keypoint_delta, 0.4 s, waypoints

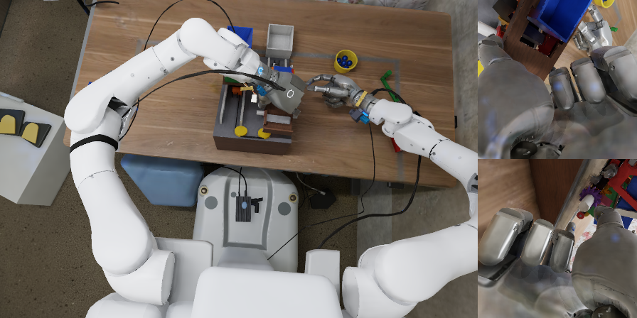R 235 902 427, -97 25 -4, -16 -72 -67, 35, tips -63 -138 237, -60 -184 237, -29 -143 139, -8 -144 134, 11 -149 126. L 116 800 326, 2 91 41, 99 4 -14, 79, tips -76 123 221, -78 220 221, -33 153 124, -12 156 120, 8 161 112. Camera 1037, 0 98 20, 100 0 0

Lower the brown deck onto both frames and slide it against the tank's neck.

R500500500501503503500497497t500500500i500500500l500500500 L500507498456499504542502493t500500500i500500500r500500500
